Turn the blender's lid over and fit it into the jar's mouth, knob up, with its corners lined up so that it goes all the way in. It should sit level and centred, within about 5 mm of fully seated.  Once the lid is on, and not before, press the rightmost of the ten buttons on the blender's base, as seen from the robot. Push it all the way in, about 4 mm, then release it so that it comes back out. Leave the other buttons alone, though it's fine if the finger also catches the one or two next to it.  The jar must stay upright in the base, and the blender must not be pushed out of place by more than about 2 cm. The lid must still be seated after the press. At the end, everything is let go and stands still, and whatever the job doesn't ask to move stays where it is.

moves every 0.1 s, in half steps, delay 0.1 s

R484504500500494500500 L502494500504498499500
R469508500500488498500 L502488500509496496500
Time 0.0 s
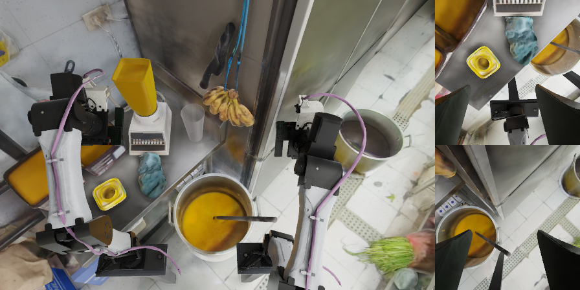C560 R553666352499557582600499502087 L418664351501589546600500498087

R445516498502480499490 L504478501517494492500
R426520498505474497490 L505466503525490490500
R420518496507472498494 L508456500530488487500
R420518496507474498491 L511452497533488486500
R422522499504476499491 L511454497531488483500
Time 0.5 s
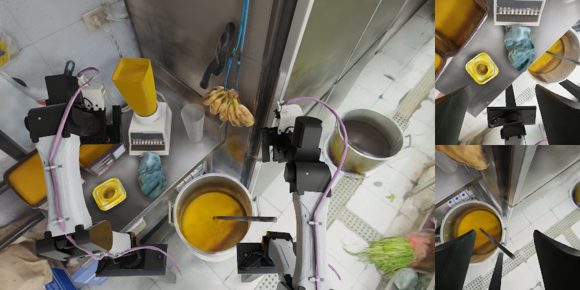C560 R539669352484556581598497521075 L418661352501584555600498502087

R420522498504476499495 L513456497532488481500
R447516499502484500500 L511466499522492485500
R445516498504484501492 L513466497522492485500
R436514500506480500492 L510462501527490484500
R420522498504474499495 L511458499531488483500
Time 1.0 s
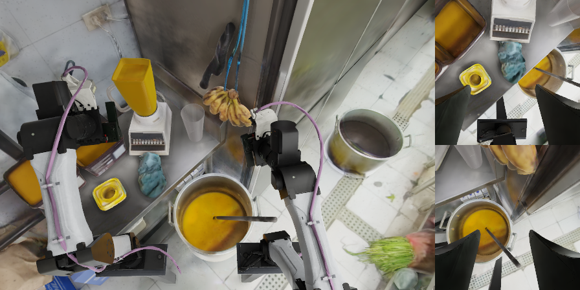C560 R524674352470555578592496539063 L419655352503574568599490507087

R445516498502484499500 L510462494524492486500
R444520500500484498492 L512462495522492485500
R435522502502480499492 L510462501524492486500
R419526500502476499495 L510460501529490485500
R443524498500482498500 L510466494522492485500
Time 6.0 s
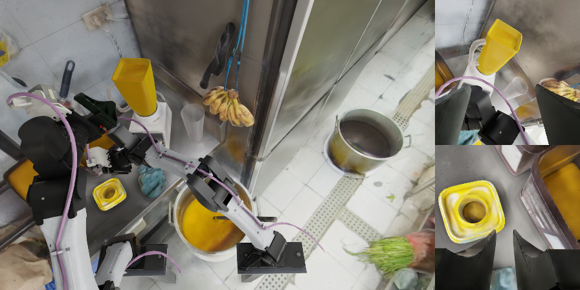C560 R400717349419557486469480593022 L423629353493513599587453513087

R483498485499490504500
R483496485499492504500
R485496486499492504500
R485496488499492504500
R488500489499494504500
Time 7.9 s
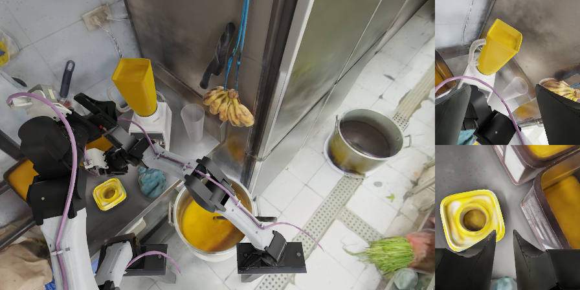C560 R397717348418554482466478591022 L423629353493513599587453513087

R461550484496512499500
R464542487496514499500
R477540494495514497500
R485532502497514497500
R490524508496512499500
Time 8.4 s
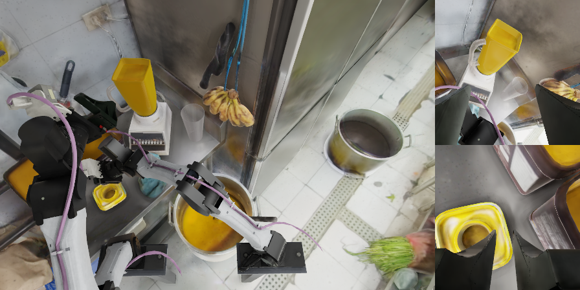C560 R389725344417553483468478592022 L423629353493513599587453513087

R494522507499510498500
R497524505497508497500
R499526504497508495500
R500526502497508495500
R500524502499506498500
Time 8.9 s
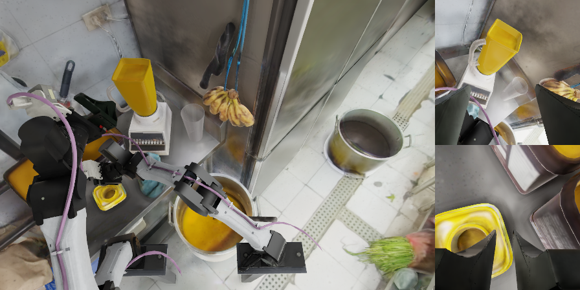C560 R388729344416552485470479593022 L423629353493513599587453513087

R500522502499506498500
R501520502499506496500
R501516502499506496500
R501510502499506498500
R501510502499506498500
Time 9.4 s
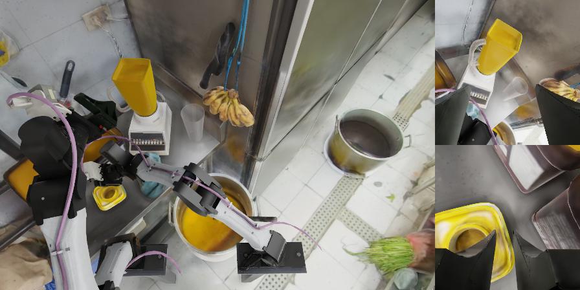C560 R388731344416552485470478593022 L423629353493513599587453513087

R503512503497506495500
R503510503497506495500
R503510503497506495500
R504510501499504496500
R502508500
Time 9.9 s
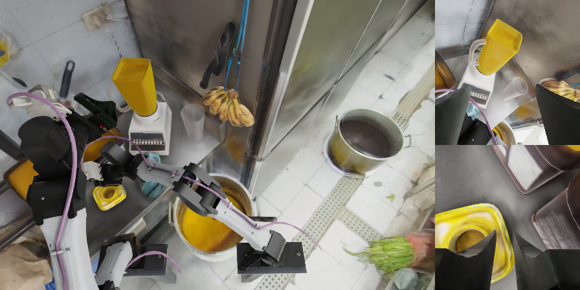C560 R388731344416552485471479593022 L423629353493513599587453513087

R502508500
R502508500
R502508500
R502506500
R502504500
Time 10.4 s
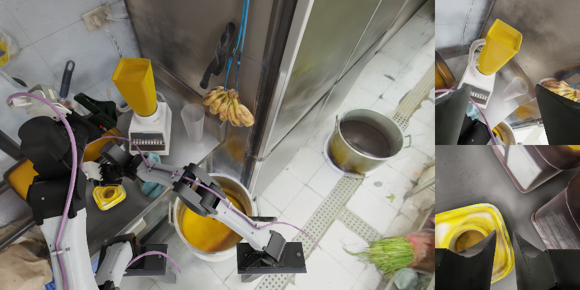C560 R387731344416552486472479594022 L423629353493513599587453513087

R502504500
R500504500
R500504500
R500504500
hold
hold
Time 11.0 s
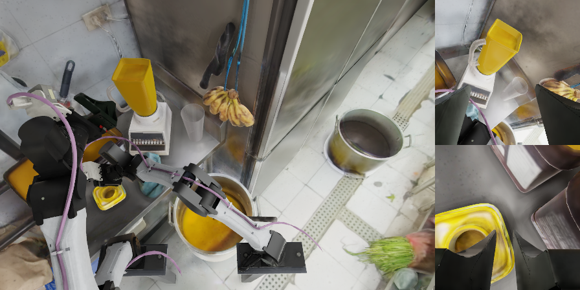C560 R387731344416552487472479594022 L423629353493513599587453513087

hold
hold
R500504500500500500478
R502504500500500500478
R502502500498500500492
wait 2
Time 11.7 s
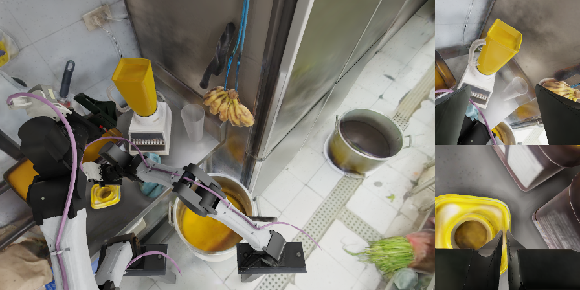C560 R388732344416553487472479594005 L423629353493513599587453513087

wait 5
R502488500497502503496
R502478499495502505496
R503448497489506512496
R504418493485510517496
R504420491486508515496
R502392490482512522496
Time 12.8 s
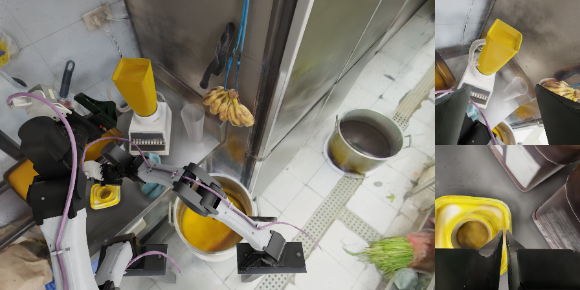C560 R388731344415551488476483595004 L423629353493513599587453513087

R497364495477516533497
R497338495473518541497
R496338499480514536497
R496344501490508530497
R493356504499502527497
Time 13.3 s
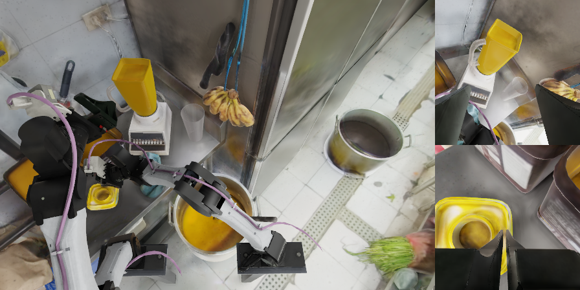C560 R389728342410543490487496599003 L423629353493513599587453513087

R495338505493508535497
R495344505497506536497
R497350505498504531497
R504334509493510535497
R504342509497508534497
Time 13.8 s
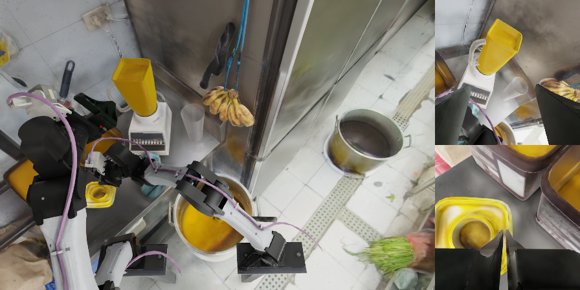C560 R388723342407536492492502600003 L423629353493513599587453513087

R504350507498506531497
R510334511494510538497
R508344508497510534497
R508356508499508529497
R529348518495512534497
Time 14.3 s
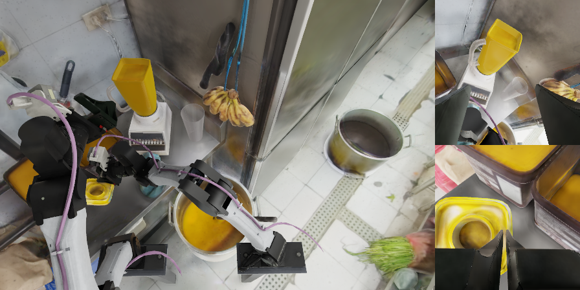C560 R389717342404528495497509600003 L423629353493513599587453513087

R526356519499510535497
R546348528492516537497
R533354523495512534497
R527362515496510530497
R539356516495512536497 L500504498501502496500
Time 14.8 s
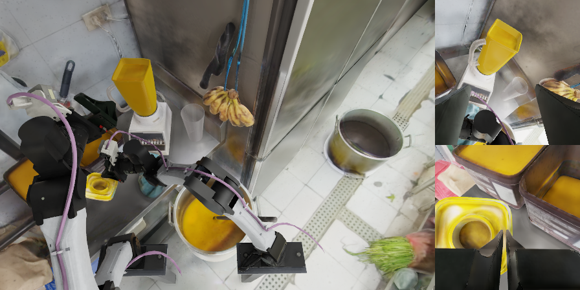C560 R395712346402519500503517599003 L423629353493513599587453513087

R560350522490516541497 L500508498504504493500
R552358524493514535497 L500508498502504492500
R542362523494514531497 L501506496502504492500
R550360521493514535497 L501510496504508485500
R566358523489518543497 L500518494507512479500
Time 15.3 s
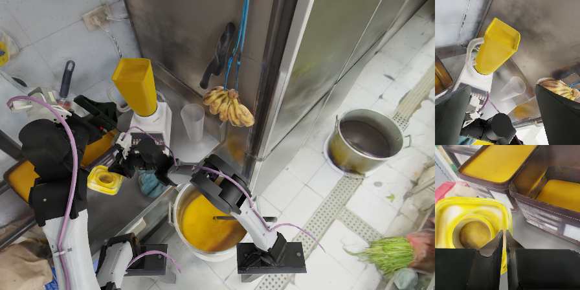C560 R403707349401508506508526596003 L423630353495512599586450510087

R556364525492516537497 L503516495505512481500
R546370522494514531497 L512514495503512482500
R553368520493516535497 L514512493507514481500
R571360522490518541497 L508518492508516475500
R558366523493516535497 L506518491504512478500
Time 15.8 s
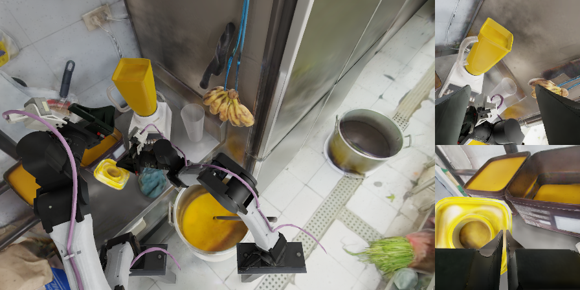C560 R412701352401498515513538592003 L423632351500504600581441502087

R548372523496514532497 L510518494501514480500
R555370518494516538497 L512514495505516479500
R575366521489520543497 L508518492509516473500
R563374520493518535497 L508518492504514478500
R551378519496516532497 L510516492499512481500
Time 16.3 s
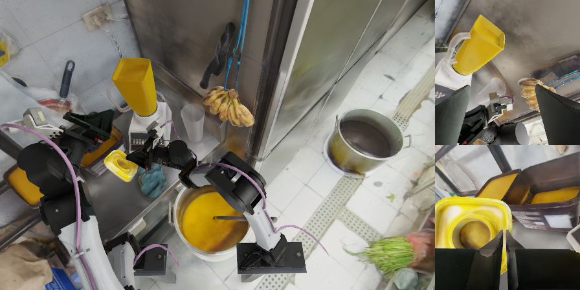C560 R422695357404488525516549585003 L423635351507498600573432494087

R550370515494518538497 L509516490504514476500
R560362515489522545497 L505522489509516471500
R557350519483528551497 L507532487508520463500
R544362515489522543497 L511528490500518469500
R536364511489522545497 L511528488500520467500
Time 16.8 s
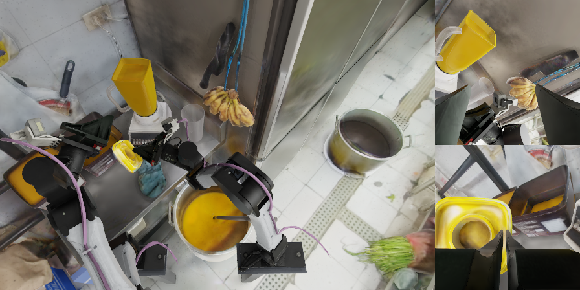C560 R429688360410480538519562576003 L423639350514489598563424483087

R535362507486524548497 L507522487507520467495
R540354506480528553497 L505532487506520460495
R537346501482528555497 L505538489501522455500
R534360496491522545497 L504528491495516464500
R536366497493520544497 L502524492494516466500
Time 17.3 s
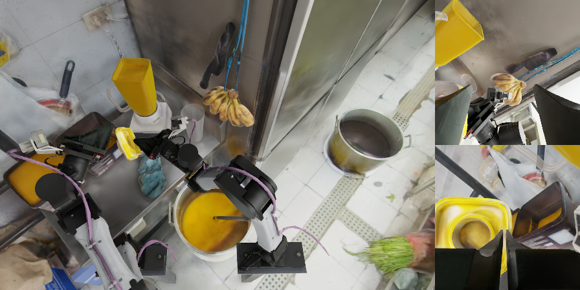C560 R431680364421474555518577562003 L424644348523477595547417469083

R536376497496518540497 L498516493499512473500
R533376492496518540497 L495522497499510473500
R532376490496516538497 L489524501495510472500
R532376488499514537497 L489522501494508474500
R534376490499514535497 L489520501496506476500
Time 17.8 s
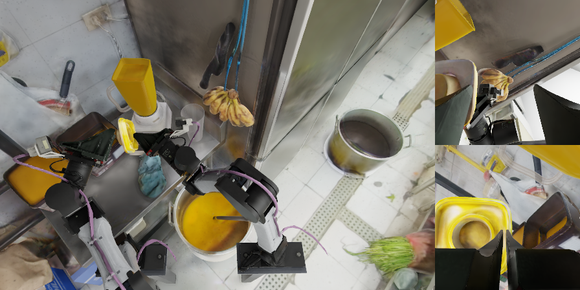C560 R433675366431471566515584552003 L426646346528471591533414462083

R532378490502512533497 L490518499497506481500
R532376488502512533497 L489516501497504481500
R530374487503510536497 L487518503497504481500
R529376485506508533497 L489514503496502484500
R527378484511506530497 L486510505495500488500
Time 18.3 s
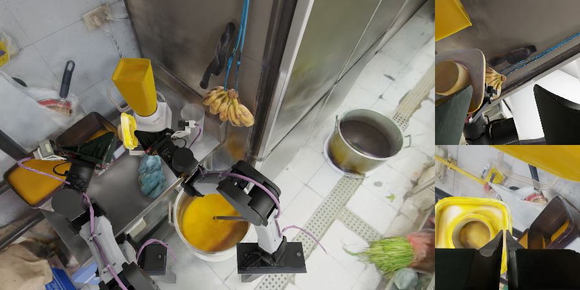C560 R434673367437473573513589544003 L426648346529467590524412459083

R527380484513504528497 L487506503496498493500
R525380482514502526497 L489506503495498495500
R523380481514502526497 L489506503497498495500
R521380481516500527497 L489506503497498495500
R521390483514500524497 L489506503
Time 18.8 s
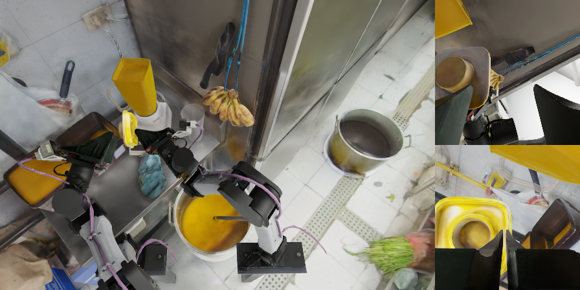C560 R435670367440471574511589543003 L425649346529467590521411460083

R516418486512500518497 L493504502
R511452490506500510497
R503482495
hold
hold
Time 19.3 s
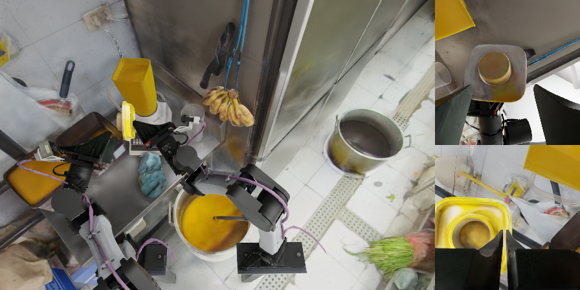C560 R437658365443462573503588548003 L424649346528467590519410461083

hold
L503506511501500496500
L507512522500502492500
L509510537501500488495
L511502544503498488495
L507494537506496493500
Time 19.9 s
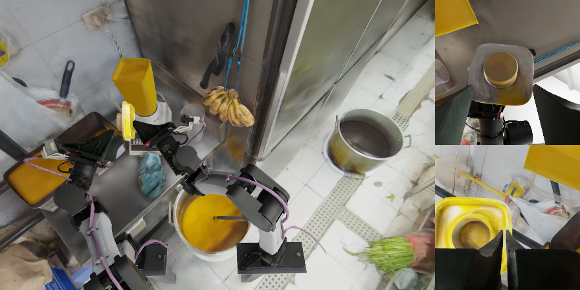C560 R437658365443462573503588548003 L426652350529468590513408463079

L504488532506492500500
L505482528506492501500
L506478524505494503500
L505468522509494506500
L504466517509494506500
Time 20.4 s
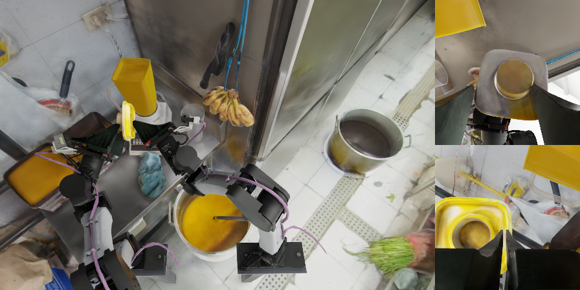C560 R437658365443462573503588548003 L427654356528469591509407465078

L505468520507494504494
L508470518507494504494
L507470520507496504500
L504476516505496505500
L501476511505496505500
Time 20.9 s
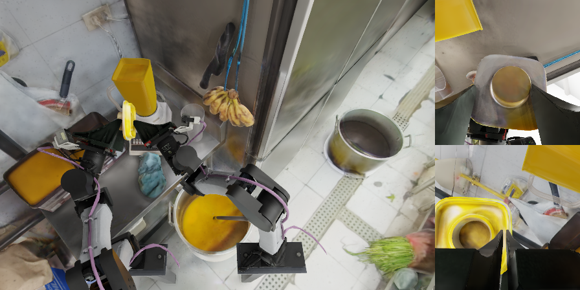C560 R438658365444462574503588548003 L428653358527468591510407464073

L500478506505496505500
L502478507505496503500
L502478507505496503500
L502480507505496503500
L501482502505498503500
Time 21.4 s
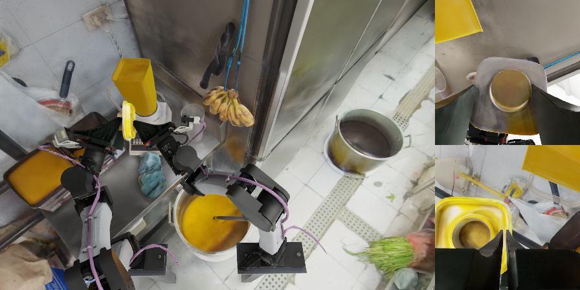C560 R437658365443462573503588548003 L428652359526468591511407464072

L502486500
L502492500
hold
hold
hold
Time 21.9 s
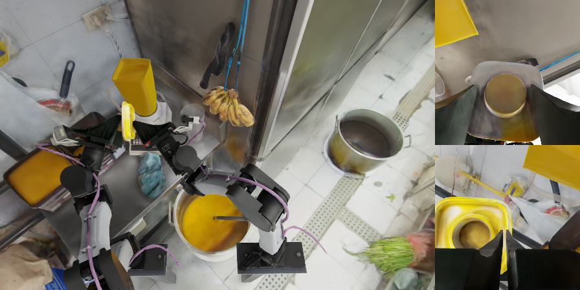C560 R437658365443462573503588548003 L428650360526466591513408462072

L503498495500500500492
L504496491500500500492
L504494491502500500460
L504492491504500501460
L503502495502502500460
L503504495500502500460
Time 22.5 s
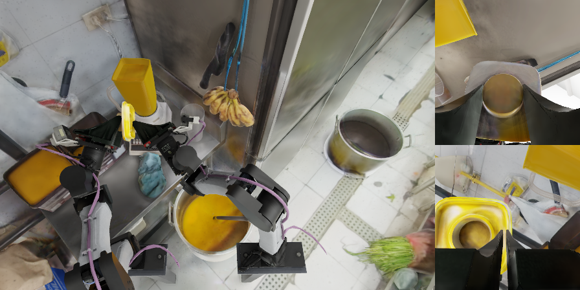C560 R437658365443462573503588548003 L428649359525466591513408462051

L503504495500502500460
L503504495
L503504495
L503504497
L503504497
L503504497
L503506497
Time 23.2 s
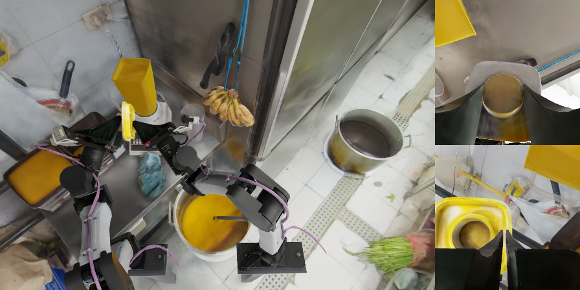C560 R437658365443462573503587548003 L429649359525466590513408462051

L500504498
L500504498
L502504499
L502504499
L502504499
L502504500
L502504500
L502504500
L502504500
L502504500
R501502502500502500514 L502504500
R501500502500502500510 L502504500
R501502502500500500507
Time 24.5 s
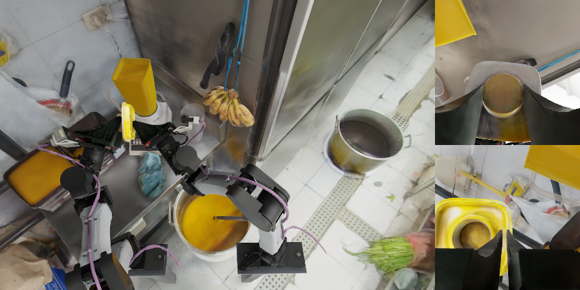C560 R437658365444462573503588548010 L429650359526466590513408462051

R497502497 L498494501
R495502497 L498494501
R495502497 L498494501
R495502497 L496494501
R500504494503498497511 L496494501
R506506493503498495511 L496494501
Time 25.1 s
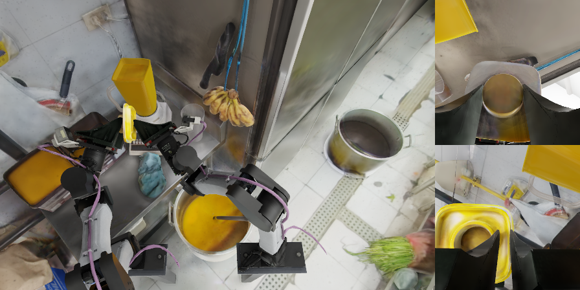C560 R438658365445462574502588547015 L429650359526466590512408462051

R524512486501500490506 L489490501500496508490
R542520480500500485500 L484484500498496516490
R543534484496504474500 L481470503497494528490
R535544492494508467500 L477456509498490541490
R522560504493512457494 L490448514501490552490
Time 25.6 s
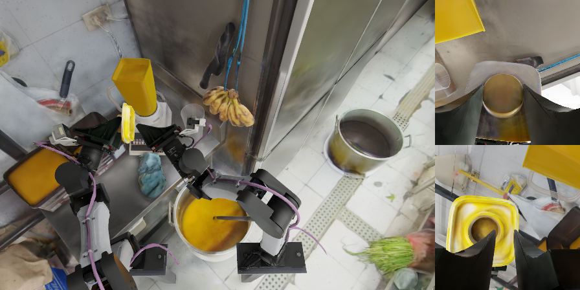C560 R442659361441466573507588546023 L427651360529475593515406470051

R514572510490514450494 L497444518506490557490
R513574516491516448492 L500446523507490562490
R513566516492518450495 L501450529505490561490
R512556518496518451494 L504454532503492561490
R513542522497520454500 L502454533505490561490
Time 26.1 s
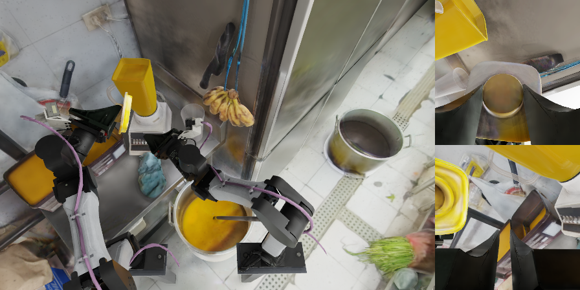C560 R444673362437495578538585536013 L428643364532491594541411478051

R510530519499520454500 L497452536504488563490
R508526517499520454500 L492452539504486563490
R508528517499520454500 L490454541504486563490
R509532521499520454500 L487456542505486561490
R507542529498520452495 L483466543503486561490
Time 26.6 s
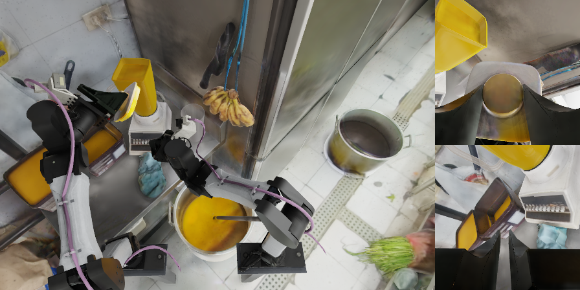C560 R445682363445519581566570528010 L431637370533508594566427483051

R504556534496520450495 L480474546503484561490
R500570539495520447500 L477482548501484560490
R500570541495518445500 L475486547499484560490
R502566542495518445500 L474488547499486560490
R502562542497518448500 L474486547499486560490
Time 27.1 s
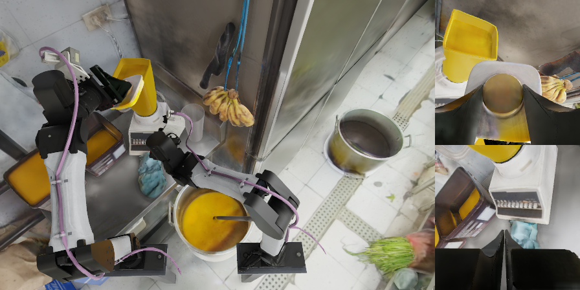C560 R444692367460540583586547518001 L432634379526523594586450488051

R502560542497518448500 L474486547500486558490
R503558538498516450500 L475488543498486555490
R503546530500514461500 L475488533499488545490
R506540526501512465500 L475488527500488539490
R504536524502512468500 L478488523502490533490
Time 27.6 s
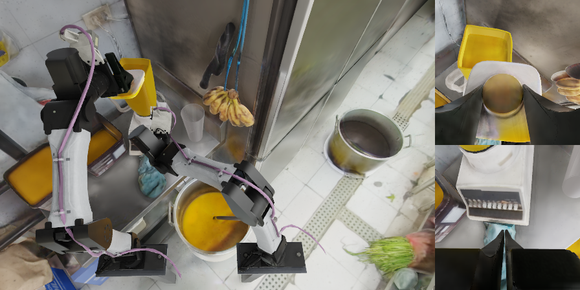C560 R443701373478554582597523511001 L431634386516533593597476492051

R505536522502512469500 L482490520500490531490
R508540518501510471500 L483492518499492527490
R508538517501510473500 L483492516500492525490
R506534516501508473500 L483492516500492525490
R506534516503508474500 L486492515498494524490
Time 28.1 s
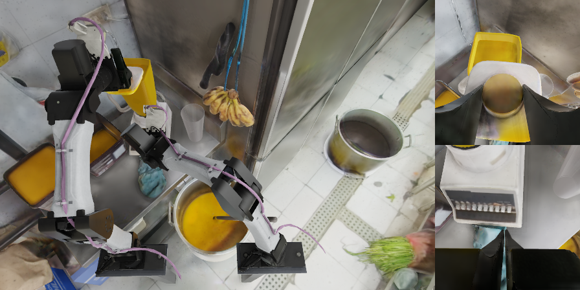C560 R442704376488558581599511507001 L430634390509536593599489495051

R506534516502508476500 L488492515498494522490
R510532511504508478500 L487492511500494516490
R508526508504506483500 L488492505501494513490
R509522506504506485500 L489492503501494511490
R509522506503504486500 L491492502502496509490
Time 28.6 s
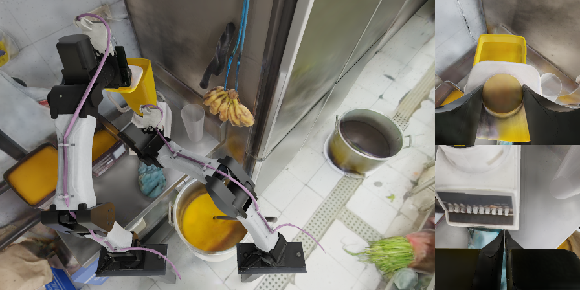C560 R442706377493559580600505505001 L430634391505539592600496496051

R509524504503504486500 L493494502502496509490
R509526504502504486500 L493496502502498507490
R507522504501504488500 L495496503
R506514501502502492500 L498498501
hold
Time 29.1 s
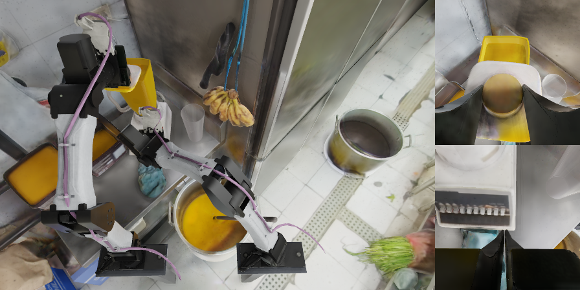C560 R443709378497559581600500504001 L429633392503538592600500497051

R502494500
hold
hold
hold
hold
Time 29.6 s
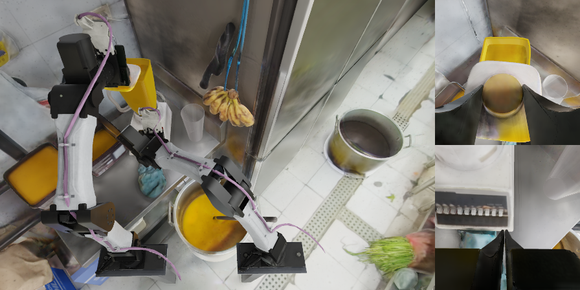C560 R443709378498558581600498503001 L428633392502538593600500497051

hold
hold
R500502500 L502506517
R500504500 L502512533500498498490
R500508502 L503518561502496499490
R499514504 L503524577
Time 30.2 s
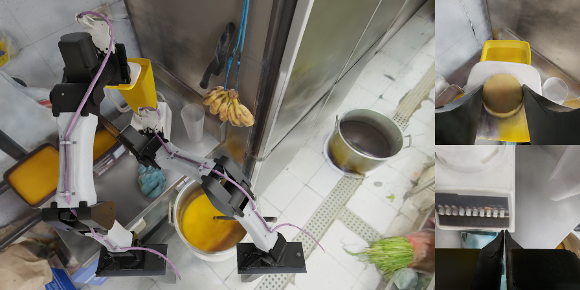C560 R443709378498558582600499503001 L429633395502536593600501497051

R501516504 L502520565502496499490
R501520504 L499516560504494499490
R501526504 L501506554506494500490
R503528505 L501506546504494499490
R502534507495500495500 L498514539
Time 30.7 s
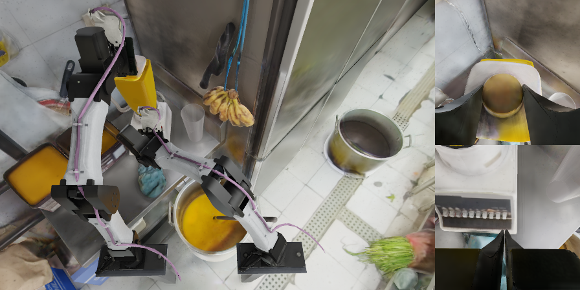C560 R442708379497557582600501504001 L429639408501535594600502498051

R502538507495500495496 L498512532
R502538507495500495500 L499504520
R502538509495502495500 L499510512
R504538509495502495500 L500512508
R501534511 L499520504
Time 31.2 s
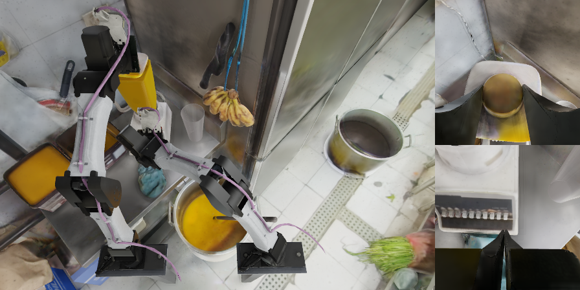C560 R442710379497557582600500504000 L429641414500533594600502499051

R501530511 L499526498
R501524513 L499518496
R498522514 L500514492
R499522512 L501506490
R499524512 L501510490
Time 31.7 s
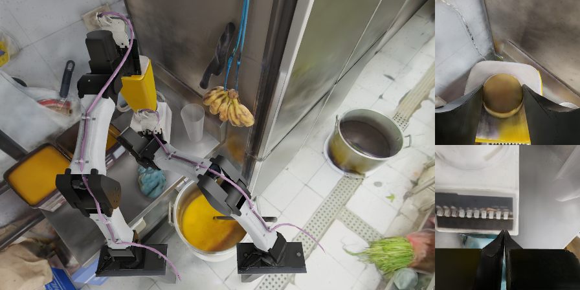C560 R441713379498558582600499504000 L429645415499533594600502500051

R499520512 L500514492
R499518510 L500514492
R499518510 L500514492
R499518510 L501512494
R499518510 L501512494
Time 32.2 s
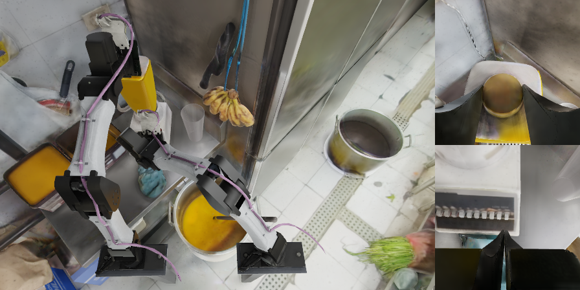C560 R441714379497557582600499504000 L429645414499532595600502500051

R499516510 L501512494
R500510508 L501512494
R502502509 L500512494
R500496506 L501512496
R499498504 L501510496
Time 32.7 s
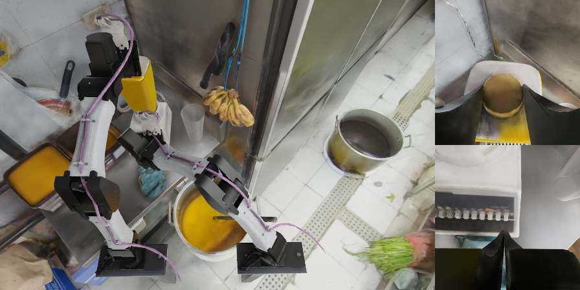C560 R441716380499558581600498503000 L429645414499532595600501501051

L500510498
L500510498
L500510498
L500508500
L500508500
